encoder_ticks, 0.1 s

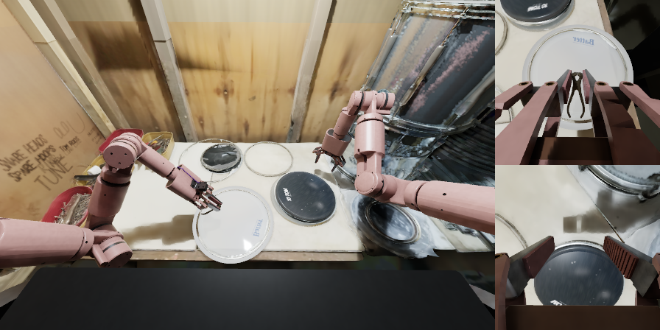R joints -40 95 123 -72 -24 108 26, 590 -351 82, 11 -9 -99, -67 -74 -1, 71. L joints -112 -101 113 -121 -39 111 34, 371 112 100, -7 -59 -80, -99 13 0, 17. Torso joints 74. Base. Camera 59 1 643, 69 0 -73, 1 -100 0
1590,3128,3449,1227,1776,3274,2346,71,779,895,3331,674,1609,3315,2432,17,74,0,0,2048

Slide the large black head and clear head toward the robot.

1590,3128,3449,1227,1776,3274,2346,72,788,895,3331,681,1612,3298,2448,12,74,0,0,2048
